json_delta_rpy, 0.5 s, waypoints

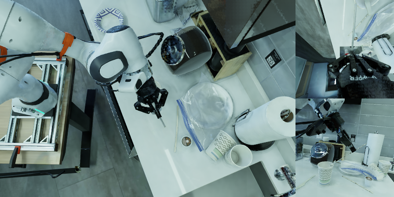R 563 -131 232, 37 -55 -75, 88 46 9, 5. Camera 533 -333 1071, -1 30 -95, 100 2 0

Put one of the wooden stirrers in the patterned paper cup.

{"arm": {"position": {"x": -7.2, "y": 124.4, "z": 57.1}, "rotation": {"roll": -29.1, "pitch": -9.7, "yaw": 14.3}, "grip": 0.00}}
